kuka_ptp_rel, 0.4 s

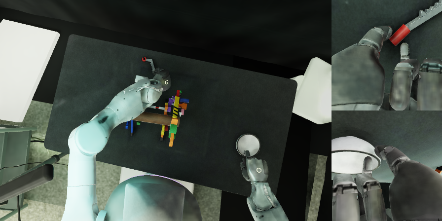R joints 87 -106 -41 118 -120 -28 -15, 274 -376 55, 27 12 -95, -95 20 -25, 13, tips -45 -85 195, -43 -105 195, -27 -79 96, -7 -82 91, 12 -87 82. L joints 89 -14 -32 54 -126 5 6, 579 86 17, 32 38 -87, 68 -73 -7, 28, tips -50 76 194, -50 115 195, -26 78 96, -7 82 92, 11 86 82. Camera 381 10 1287, 4 1 -100, 16 -99 0

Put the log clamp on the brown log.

R: PTP_REL {A1 0.15, A2 1.15, A3 -0.52, A4 -0.92, A5 0.32, A6 -0.57, A7 -0.35}
R: GRIP(12.5)
L: PTP_REL {A1 -0.52, A2 0.34, A3 -0.10, A4 -0.90, A5 -0.18, A6 -0.72, A7 0.20}
L: GRIP(0.0)
L: SET_thumb({thumb_x 4.2, thumb_y 7.8, thumb_z -3.3})
L: SET_index({index_x 3.1, index_y -8.9, index_z -3.1})
